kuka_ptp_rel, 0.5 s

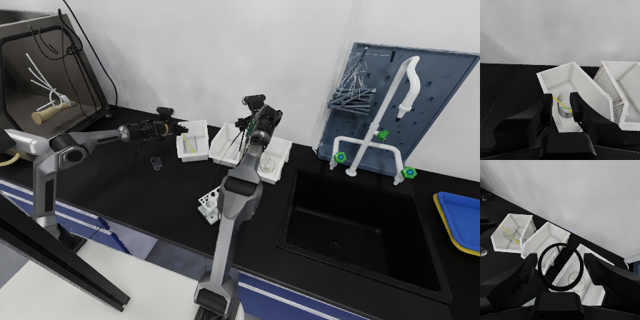R joints -2 125 -131 30 58 -41, 577 -225 270, 68 41 -60, 55 -84 5, 76. L joints -23 122 -98 55 24 -68, 576 133 169, 86 2 -51, 3 -100 2, 26. Camera -136 -410 746, 70 23 -68, 32 -95 0

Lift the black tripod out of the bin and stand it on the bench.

R: PTP_REL {A1 11.44, A2 -6.38, A3 8.40, A4 -13.94, A5 -4.23, A6 18.75}
R: GRIP(35.0)
L: PTP_REL {A1 -0.12, A2 -0.43, A3 -0.24, A4 0.00, A5 0.46, A6 0.25}
L: GRIP(26.4)
